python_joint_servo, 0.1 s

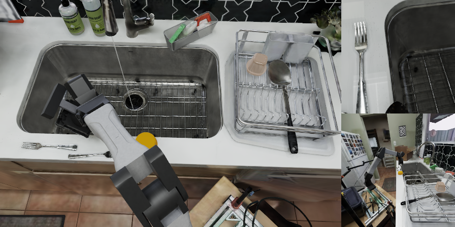R joints -6 135 112 -31 -29 -33, 566 -2 297, 56 43 -71, 60 -80 -2, 28. Camera 150 0 1001, 33 -31 -89, -69 -73 0
arm.servo_j([-0.113, 2.358, 1.957, -0.548, -0.511, -0.578])
arm.gripper.move(0.028)

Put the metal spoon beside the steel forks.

arm.servo_j([-0.096, 2.343, 1.945, -0.557, -0.531, -0.609])
arm.gripper.move(0.023)
